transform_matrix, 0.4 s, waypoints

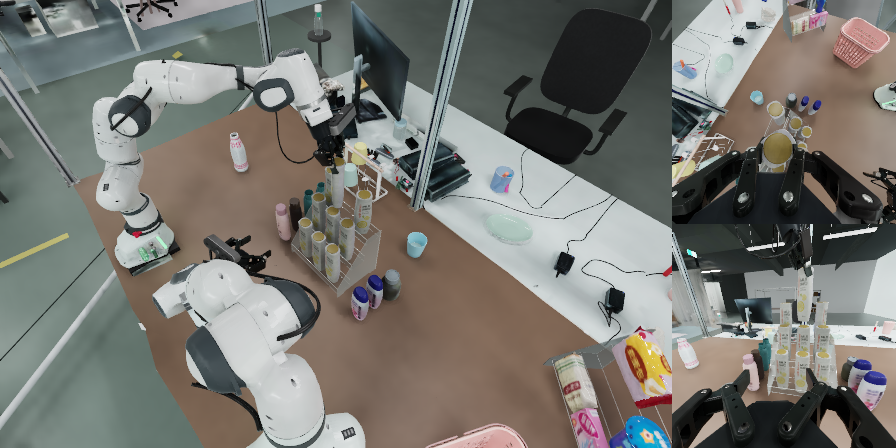R 238 41 289, 95 20 -22, 21 -98 0, 88. L 529 9 480, 15 -38 -91, -92 -40 2, 43. Camera -54 -692 1262, 42 51 -76, 78 -63 0
right matrix: 0.217 0.210 0.953 0.238 0.048 -0.978 0.204 0.041 0.975 0.002 -0.222 0.289; gripper: 0.088
left matrix: 0.373 -0.916 0.149 0.529 -0.832 -0.401 -0.383 0.009 0.410 0.019 -0.912 0.480; gripper: 0.043

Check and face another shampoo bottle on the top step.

right matrix: 0.217 0.209 0.953 0.238 0.047 -0.978 0.204 0.041 0.975 0.000 -0.222 0.289
left matrix: 0.604 -0.751 0.268 0.574 -0.681 -0.661 -0.315 0.008 0.414 0.007 -0.910 0.478; gripper: 0.004
